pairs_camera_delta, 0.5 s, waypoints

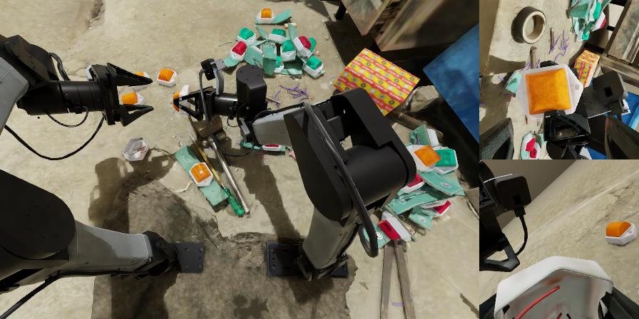R -143 -155 479, -98 -15 10, 16 -48 86, 56. L -216 -149 428, 74 -25 62, 26 -75 -60, 63. Camera 563, 1 -37 -93

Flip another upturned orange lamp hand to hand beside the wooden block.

R: position x=-1 y=-5 z=-14 rotation rx=+3.4 ry=-2.8 rz=+0.6 grip=-41 | L: position x=+8 y=+5 z=+0 rotation rx=-2.6 ry=+2.4 rz=-1.3 grip=+1
